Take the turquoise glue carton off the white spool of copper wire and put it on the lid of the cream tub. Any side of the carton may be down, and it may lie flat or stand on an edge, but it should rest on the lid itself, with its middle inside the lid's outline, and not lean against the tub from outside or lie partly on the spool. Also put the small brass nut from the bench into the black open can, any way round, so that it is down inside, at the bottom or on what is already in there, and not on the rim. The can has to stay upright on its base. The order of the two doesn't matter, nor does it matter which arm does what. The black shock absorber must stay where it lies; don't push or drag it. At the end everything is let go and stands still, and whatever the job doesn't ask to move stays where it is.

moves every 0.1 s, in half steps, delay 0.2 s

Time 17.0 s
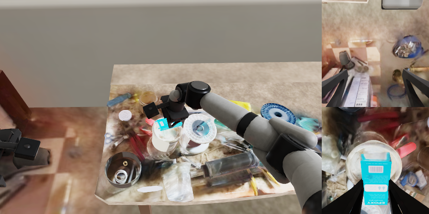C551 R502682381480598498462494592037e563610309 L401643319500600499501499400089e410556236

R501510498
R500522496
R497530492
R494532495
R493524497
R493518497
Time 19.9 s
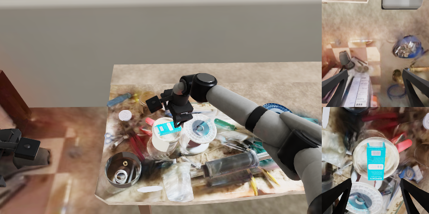C551 R505673380480598498461494592079e567605309 L401643319500600499501499400089e410556236

R498494499
R498494499
R498494499
R498494499
R500494500
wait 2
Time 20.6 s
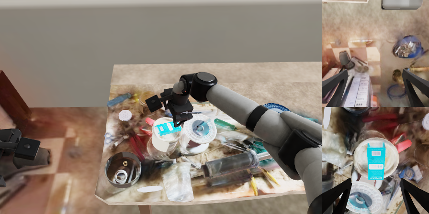C551 R505672380480598497461494592079e568605309 L401643319500600499501499400089e410556236

hold
hold
hold
hold
hold
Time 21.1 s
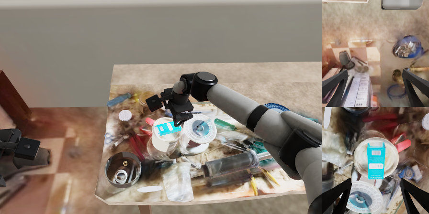C551 R505672380480598497461494592079e568605309 L401643319500600499501499400089e410556236

hold
hold
hold
hold
hold
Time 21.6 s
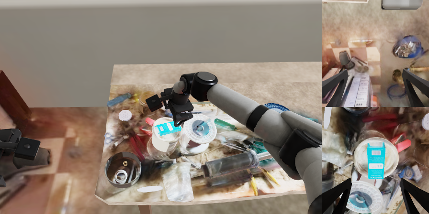C551 R505672380480598497462494592079e568605309 L401643319500600499501499400089e410556236

hold
hold
hold
hold
hold
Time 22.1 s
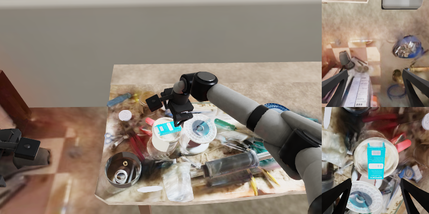C551 R505672380480598497462494592079e568605309 L401643319500600499501499400089e410556236

done
